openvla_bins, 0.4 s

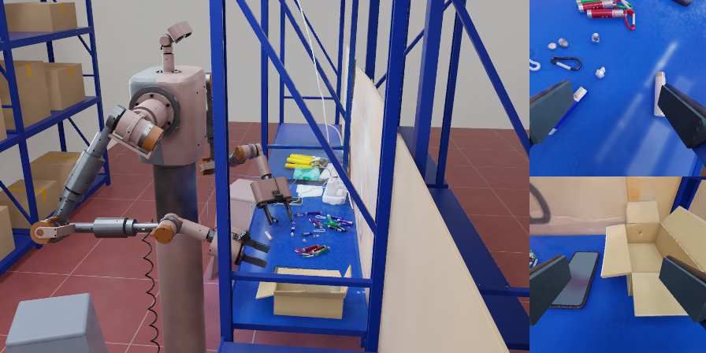R -4 235 1552, 94 35 4, -10 37 -92, 78. L 59 159 1940, 29 90 -32, -88 13 -45, 78. Camera 867, 0 -94 -34

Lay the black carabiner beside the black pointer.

128 128 128 128 128 128 255 204 58 200 148 42 111 255
